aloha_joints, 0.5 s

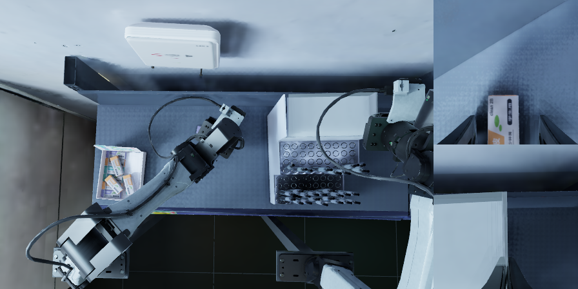R joints -11 91 94 -66 -5 -10, 372 -371 240, 47 0 -88, -1 -100 0, 3. L joints -47 126 86 -17 -9 -13, 380 -61 15, 48 -29 -83, -52 -85 -1, 48. Camera 266 -53 900, 8 2 -100, 1 -100 -2
[-0.823, 2.201, 1.494, -0.292, -0.157, -0.223, 0.49, -0.201, 1.585, 1.639, -1.144, -0.093, -0.173, 0.03]

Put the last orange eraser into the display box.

[-0.821, 2.193, 1.492, -0.301, -0.153, -0.215, 0.00, -0.201, 1.585, 1.639, -1.144, -0.093, -0.173, 0.00]
